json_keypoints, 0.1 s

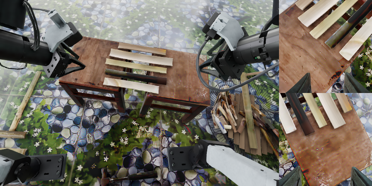R 252 -265 406, 38 34 -86, 78 -61 10, 59. L 290 105 357, 32 -55 -77, -84 -54 3, 40. Camera 29 -47 714, 39 -8 -92, -6 -100 6
{"right": {"points": [206.4, -306.2, 508.9, 221.6, -240.8, 401.9, 283.3, -289.3, 410.2]}, "left": {"points": [252.0, 171.1, 449.5, 265.4, 88.9, 358.1, 315.6, 121.0, 356.1]}}

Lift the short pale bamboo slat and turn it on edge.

{"right": {"points": [204.2, -297.5, 504.6, 210.1, -228.6, 399.0, 278.8, -264.8, 408.1]}, "left": {"points": [262.2, 146.0, 436.9, 265.1, 58.2, 349.9, 319.6, 80.6, 349.2]}}
